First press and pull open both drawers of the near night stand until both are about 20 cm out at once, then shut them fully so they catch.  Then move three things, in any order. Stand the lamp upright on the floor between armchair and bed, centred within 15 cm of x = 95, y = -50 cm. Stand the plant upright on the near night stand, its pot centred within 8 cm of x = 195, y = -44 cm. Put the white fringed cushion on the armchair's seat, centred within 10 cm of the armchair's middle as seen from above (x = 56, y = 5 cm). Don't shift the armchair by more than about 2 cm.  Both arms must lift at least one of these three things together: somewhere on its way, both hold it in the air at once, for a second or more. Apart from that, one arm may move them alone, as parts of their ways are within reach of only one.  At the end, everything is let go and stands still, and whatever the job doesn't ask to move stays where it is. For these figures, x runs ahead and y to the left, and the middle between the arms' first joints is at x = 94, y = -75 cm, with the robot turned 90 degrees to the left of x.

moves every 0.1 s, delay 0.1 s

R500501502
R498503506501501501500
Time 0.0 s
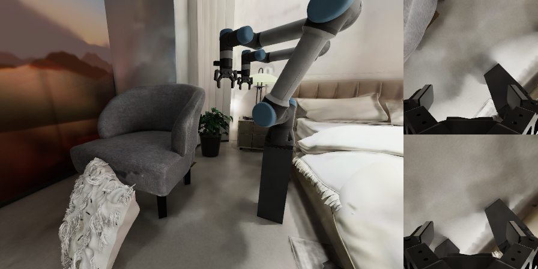C514 R596491615503600499593498537085 L537491506503600499593497536085

R497507514502502501500
R496512522503503502500
R496517529504504502500
R496521535505504502500
R497524541505505502500
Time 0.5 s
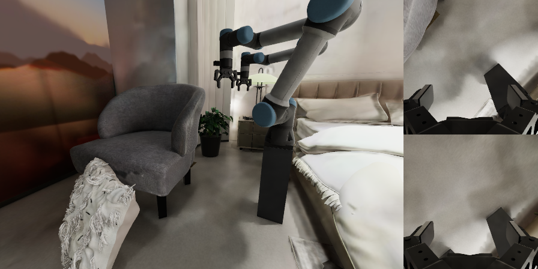C514 R594493622500600503594499534085 L537491506503600499593497536085

R499527547506506502500
R503529551507507503500
R506531553508507503500
R511532554509508503500
R515533555509509503500
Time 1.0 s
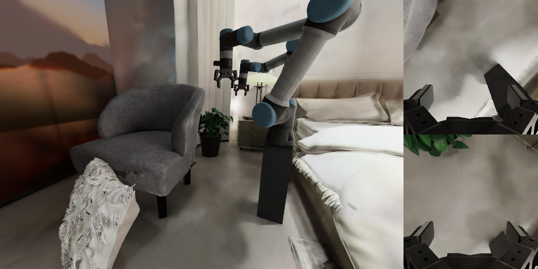C514 R594505646495599516597501524085 L537491506503600499593497536085

R520533555510509502500
R525533554510509502500
R529533551511509501500
R534532548511510501500
R538531543511510501500
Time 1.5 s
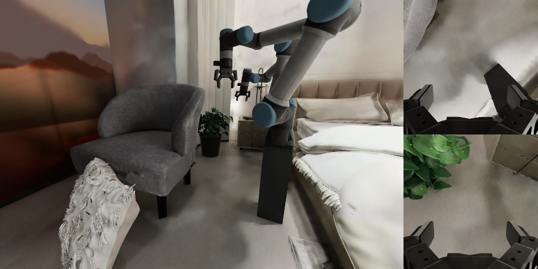C514 R604518671495594534599502510085 L537491506503600499593497536085

R542529539511511501500
R545526533511511500500
R546524528511510499500
R547521522511510499500
R547519517511510499500
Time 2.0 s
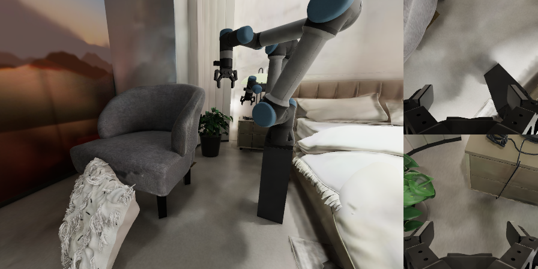C514 R623528688502586551600502494085 L537491506503600499593497536085

R546516512510510498500
R545514508509509498500
R543511504508509497500
R540509500508509498500
R536507497507508497500
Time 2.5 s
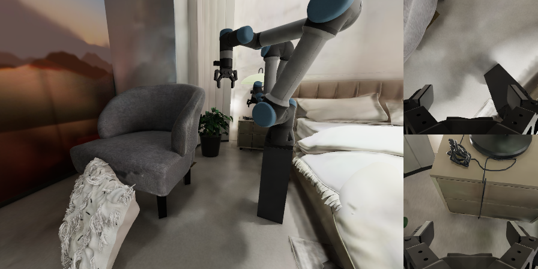C514 R643533693513576564598501480085 L537491506503600499593497536085

R532506496507507498500
R528504495505506498500
R524503494504505498500
R519503493503504498500
R514503494502503499500
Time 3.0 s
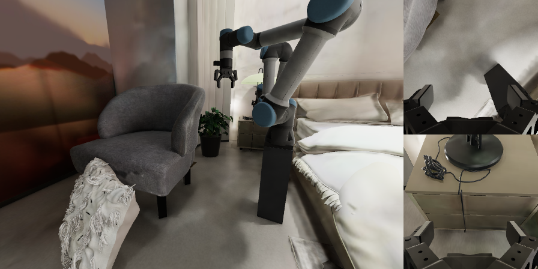C514 R656534692522568570595500470085 L537491506503600499593497536085

R508503495
R504503497
R501503497
R500502498
R500502498
R500502498
R500502498
R500502498
R500502498
R500502498
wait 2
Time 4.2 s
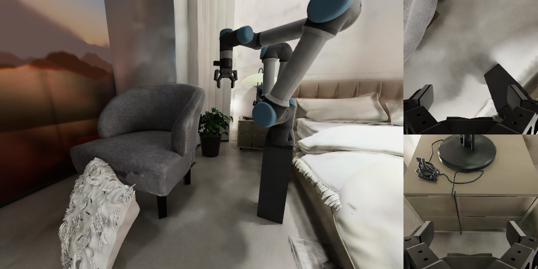C514 R659535691523567570595500468085 L537491506503600499593497536085

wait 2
R501502502
R503507510
R506515522499501500500
R509524534497501500500
R512534542496500501500
R514545548496500501500
R516557551496500501500
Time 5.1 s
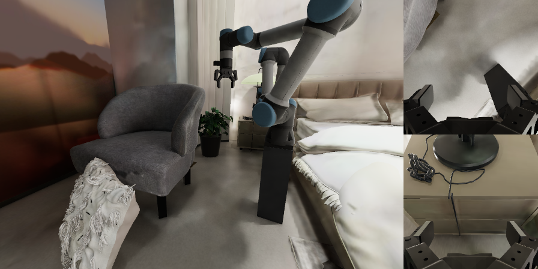C514 R663545703523570567595500468085 L537491506503600499593497536085

R518568551495500501500
R520578547494500502500
R520586542494500502500
R519591535495501502500
R518594527495500502500
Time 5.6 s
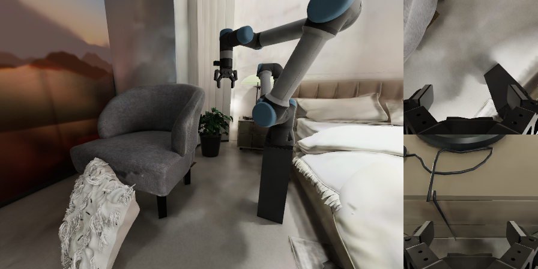C514 R671578724522576561595499468085 L537491506503600499593497536085

R516593518495500502500
R513589510496500502500
R510580504496500501500
R508567500497500501500
R506550498
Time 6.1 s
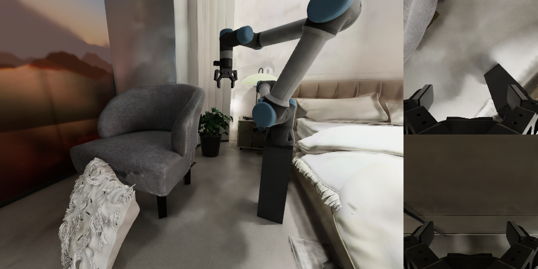C514 R677618730519581555595500467085 L537491506503600499593497536085

R503531498499500501500
R501514499
R500504501
hold
hold
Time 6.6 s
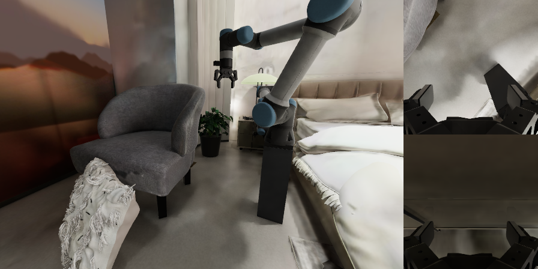C514 R678628729519582554595500468085 L537491506503600499593497536085

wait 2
R501500501
R501500502
R501500503
R501500503
R501500503
R501499503
R501499503
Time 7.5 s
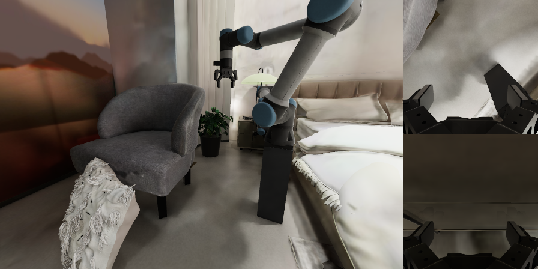C514 R679629730519582554595500468085 L537491506503600499593497536085

R501499503
R501499504
R501499505
R501499504
R501499503
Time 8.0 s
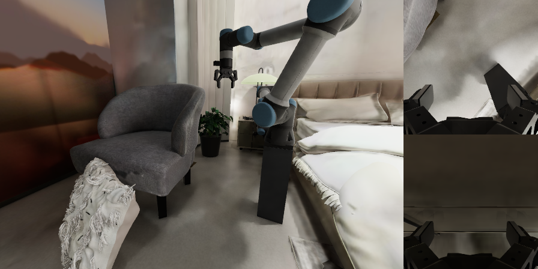C514 R679629731519582554595500468085 L537491506503600499593497536085

R501499503
R501499504
R501498503
R501498503
R501498503
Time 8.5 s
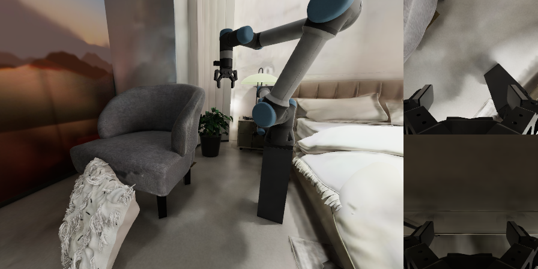C514 R680629732519582554595500468085 L537491506503600499593497536085

R501498504
R501498504
R501498504
R501498504
R502498505
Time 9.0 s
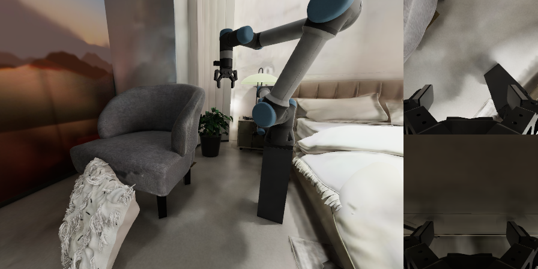C514 R680629733519582554595500468085 L537491506503600499593497536085

R502497505
R502497505
R500500500
hold
hold
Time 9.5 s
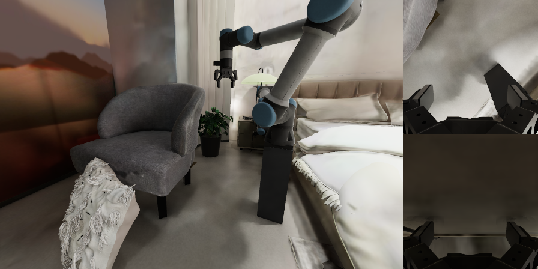C514 R680630733518582554595500468085 L537491506503600499593497536085

R501498502
R499495497
R497491492
R497474492
R498458496
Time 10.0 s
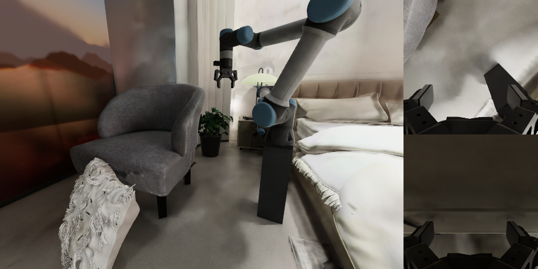C514 R679628731518582554595500468085 L537491506503600499593497536085

R500464500
R500482501
R500497502
R500497501
R500497501
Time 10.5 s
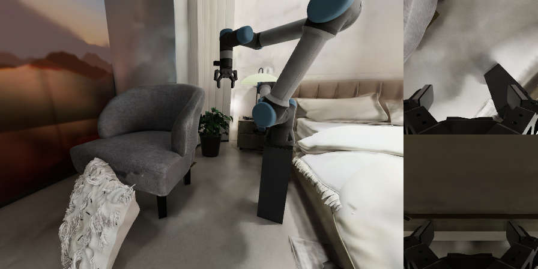C514 R679619730519582554595500468085 L537491506503600499593497536085

R500498501
R500497502
R500497502
R500497501
R500497501
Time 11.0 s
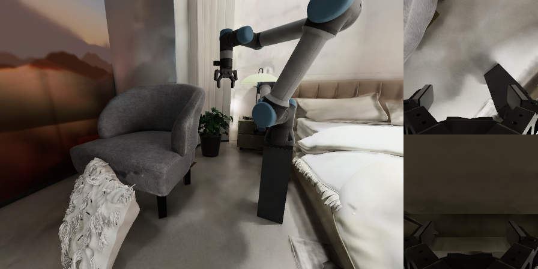C514 R679619730518582554595500468085 L537491506503600499593497536085

R500497501
R500497502
R500497502
R500498501
R500498501
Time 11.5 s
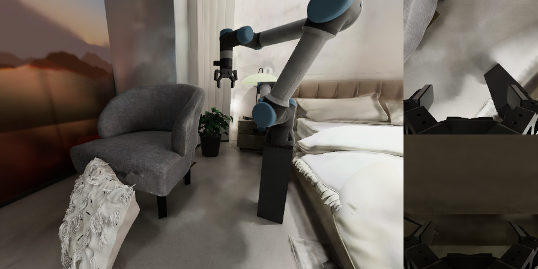C514 R679619730519582554595500468085 L537491506503600499593497536085

R500498501
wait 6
R499505500
R499512499
R499517499
R499518498
R499514498
R497509493
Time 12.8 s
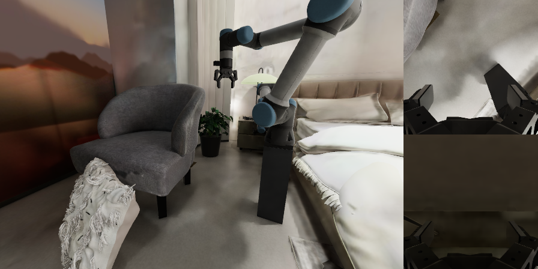C514 R679623730519582554595500468085 L537491506503600499593497536085

R495505487
R494505483
R494505482
R494506482
R494505481
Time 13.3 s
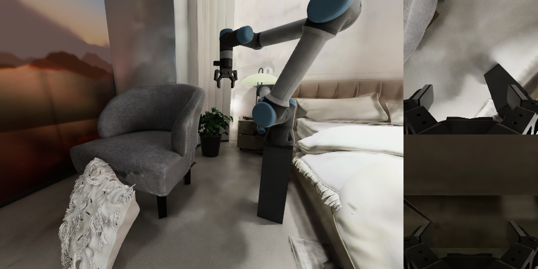C514 R677624725519581555595500468085 L537491506503600499593497536085

R493506481
R493506480
R495506486
R495505485
R495504484
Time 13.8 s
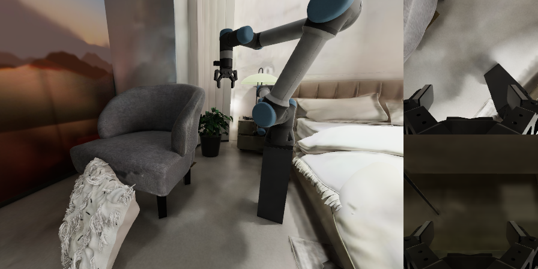C514 R675625719519581555595500468085 L537491506503600499593497536085

R493504480
R494504481
R494504481
R494504481
R493504480
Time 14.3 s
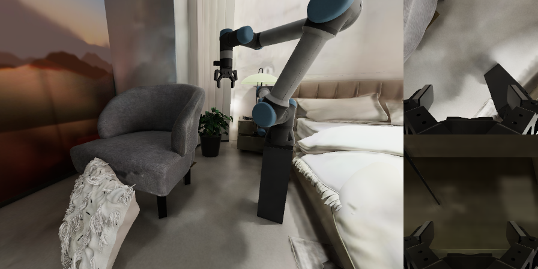C514 R673625713519581555595500468085 L537491506503600499593497536085

R493504480
R495504486
R495504486
R495504485
R493504480
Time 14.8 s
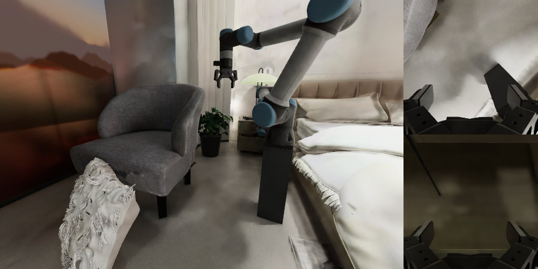C514 R671625707519581555595500468085 L537491506503600499593497536085

R493504481
R493504480
R494504481
R494504480
R493504480
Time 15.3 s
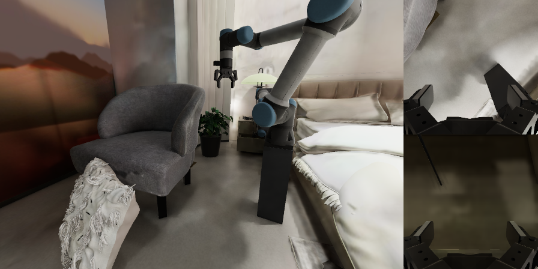C514 R668625700519581555595500468085 L537491506503600499593497536085

R495504485
R498499496
R502495505
R506483517
R509474526
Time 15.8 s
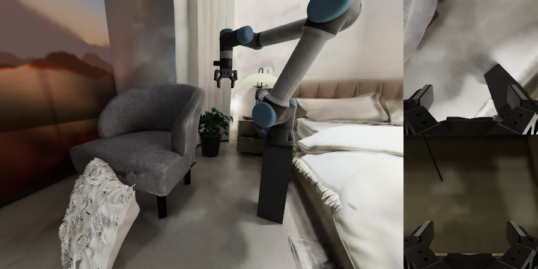C514 R668623698519582555595500468085 L537491506503600499593497536085

R511464535
R512461538
R514460541
R514460541
R514461540
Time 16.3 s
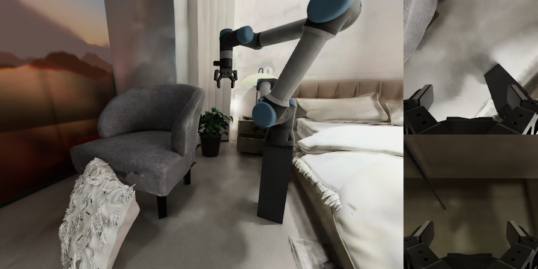C514 R673607714519582554595500468085 L537491506503600499593497536085

R513462538
R512469533
R510474527
R506486515
R503494507
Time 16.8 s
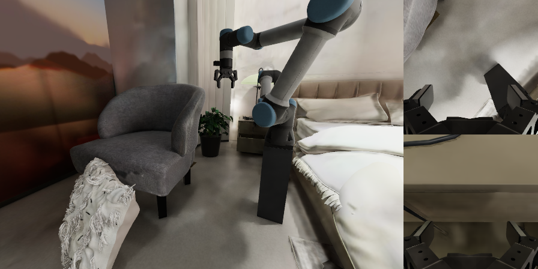C514 R678593728519582554595500468085 L537491506503600499593497536085

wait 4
R501501501
R501501501
R501501502
R501501502
R501501503
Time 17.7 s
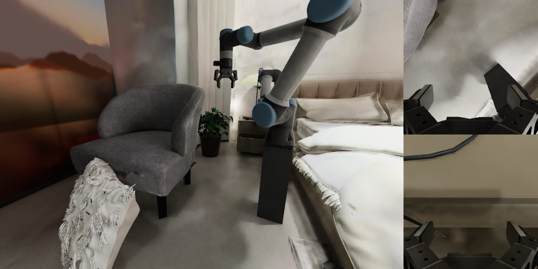C514 R679592730519582554595500468085 L537491506503600499593497536085

R501501502
R501501502
R501502502
R501502503
R501502502
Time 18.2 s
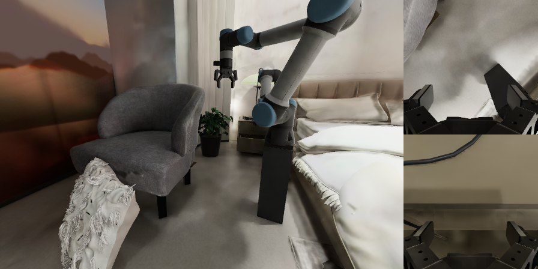C514 R679592731519582554595500468085 L537491506503600499593497536085

R501501502
R501502502
R501501502
R501501502
R501501502
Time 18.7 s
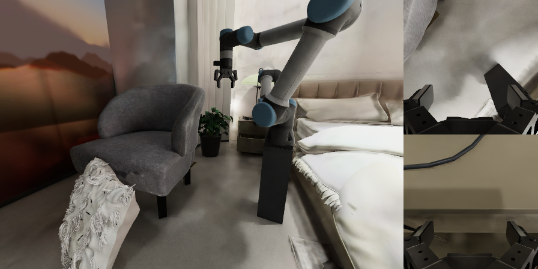C514 R679592732519582554595500468085 L537491506503600499593497536085

R501501502
R501501502
R501501502
R501501503
R501501503
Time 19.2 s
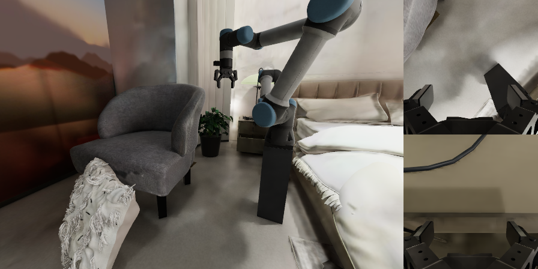C514 R680592733519582554595500468085 L537491506503600499593497536085

R501501503
R500500500
hold
hold
hold
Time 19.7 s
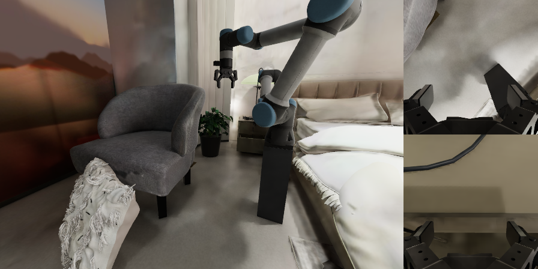C514 R680592733519582554595500468085 L537491506503600499593497536085

R499496495
R497492490
R497475491
R498460496
R499466499
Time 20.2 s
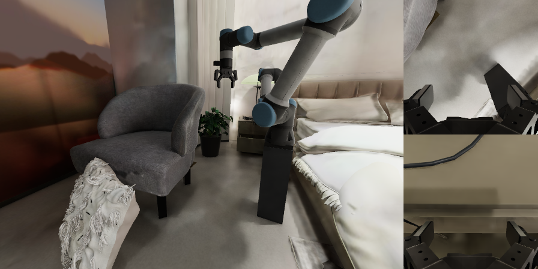C514 R679588730519582554595500468085 L537491506503600499593497536085

R499484500
hold
hold
hold
hold
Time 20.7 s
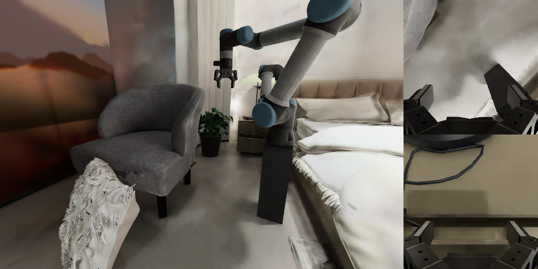C514 R679581730519582554595500468085 L537491506503600499593497536085

R499506499
R500512498
R500517498
R500517499
R500517499
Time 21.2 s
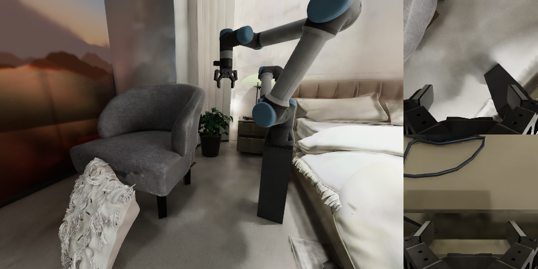C514 R679585730519582554595500468085 L537491506503600499593497536085

R500512499
R498507494
R497503489
R495503484
R495504483
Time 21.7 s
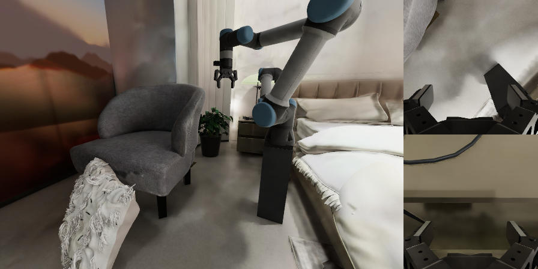C514 R678588728519582554595500468085 L537491506503600499593497536085

R494504483
R494504483
R494504482
R494504482
R496504487
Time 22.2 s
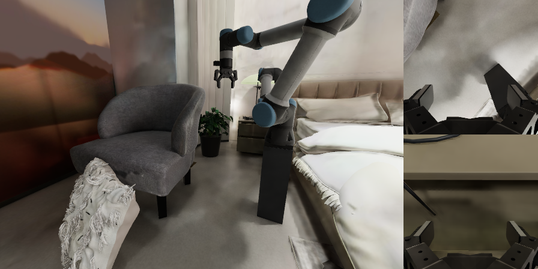C514 R676589721519582555595500468085 L537491506503600499593497536085

R496503487
R496503486
R494503482
R494503482
R494503482
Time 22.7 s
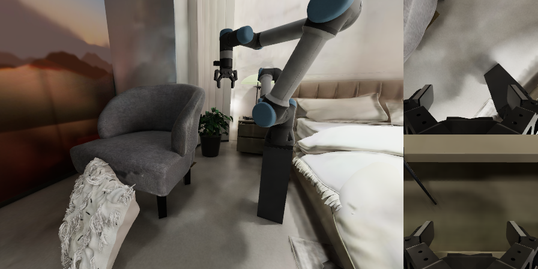C514 R674589716519582555595500468085 L537491506503600499593497536085

R494502482
R494502482
R494503481
R496503487
R496503487
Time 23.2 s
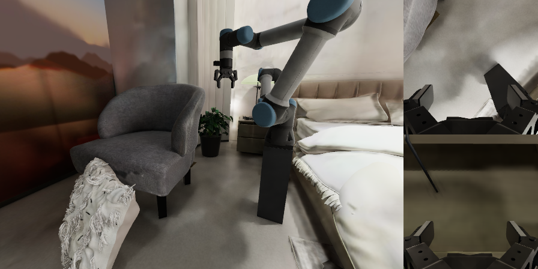C514 R671589708519582555595500468085 L537491506503600499593497536085

R495502486
R494502482
R494502482
R494502482
R494502482
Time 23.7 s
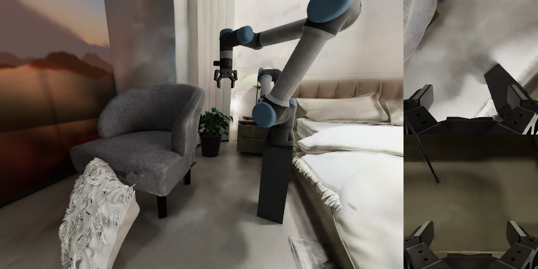C514 R669589702519582555595500468085 L537491506503600499593497536085

R494502482
R494502482
R496502487
R498490492
R499478496
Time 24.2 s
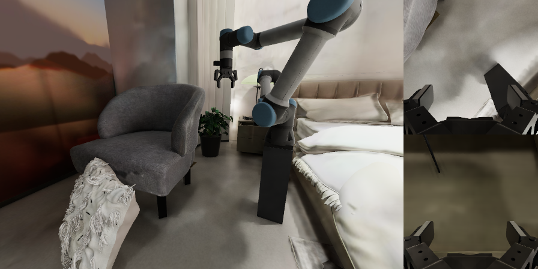C514 R667589696519582555595500468085 L537491506503600499593497536085

R496470488
R494472481
R493483477
R494492481
R494500483
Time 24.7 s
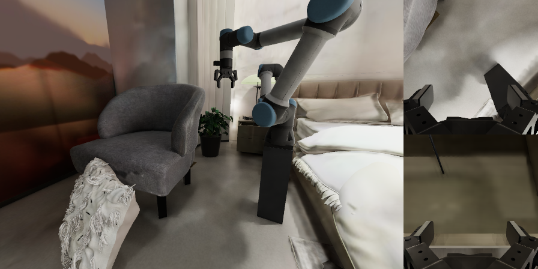C514 R665579690519582554595500468085 L537491506503600499593497536085

R494500484
R495501483
R495501483
R495501483
R495501483
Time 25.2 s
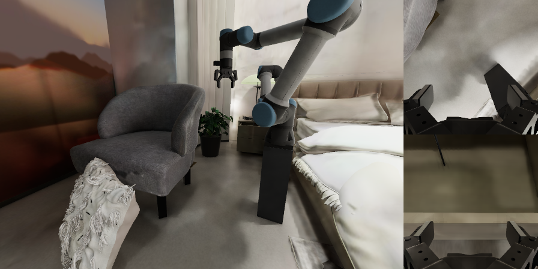C514 R662578683519582555595500468085 L537491506503600499593497536085

R496501488
R492489474
R487475460
R489477465
R495489485
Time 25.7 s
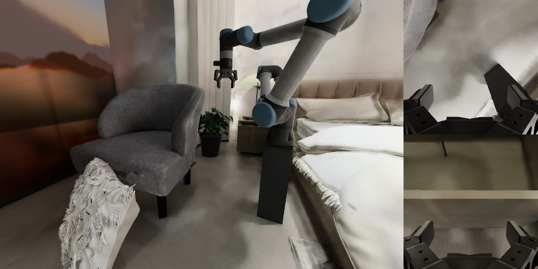C514 R659574671519582554595500468085 L537491506503600499593497536085

hold
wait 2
R501504501
R503513507499500497500
R505528514499501494500
R506542519499501490500
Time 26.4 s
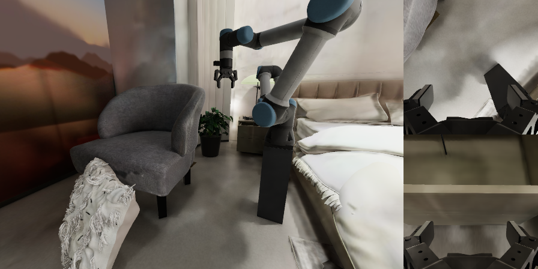C514 R659575671520582554595498468085 L537491506503600499593497536085

R506555519499501489500
R504564516499501487500
R502570511499501487500
R500571503500502487500
R500566496501501488500
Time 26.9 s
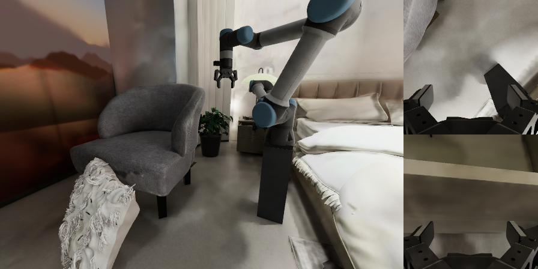C514 R661601678536577552592480466085 L537491506503600499593497536085

R499558490501501489500
R500546489501500491500
R500529491500501494500
R500513496
R499504498
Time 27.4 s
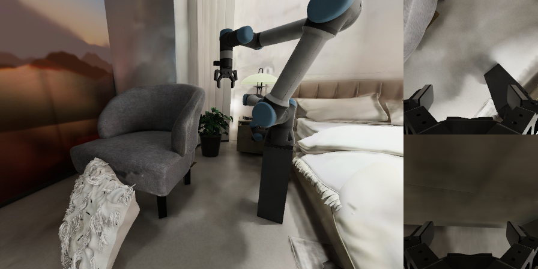C514 R661622675547571552588468464085 L537491506503600499593497536085

R500502500
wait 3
R501501504
R502501507
R503500510
R504500511
R504499512
